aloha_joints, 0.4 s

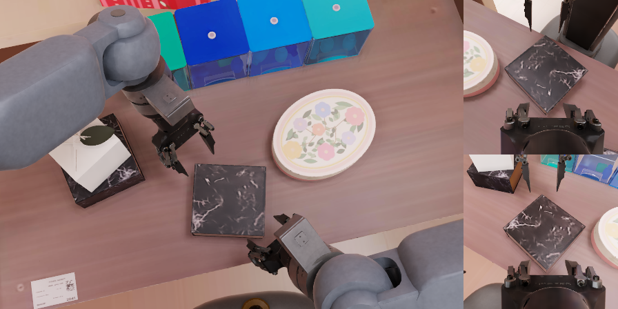R joints 1 49 -81 129 99 -15 65, 293 -18 89, 39 26 -88, 55 -83 0, 59. L joints -22 -60 81 -73 -19 -18 69, 428 81 91, -34 -24 -91, -58 82 0, 60. Camera 203 48 958, 26 -3 -97, -12 -99 0
[-0.389, -1.056, 1.409, -1.272, -0.328, -0.318, 1.209, 0.58, 0.016, 0.853, -1.412, 2.252, 1.736, -0.256, 1.137, 0.57]

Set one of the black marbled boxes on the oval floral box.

[-0.317, -1.086, 1.402, -1.144, -0.378, -0.430, 1.222, 0.57, -0.096, 0.942, -1.411, 2.186, 1.686, -0.106, 1.253, 0.58]
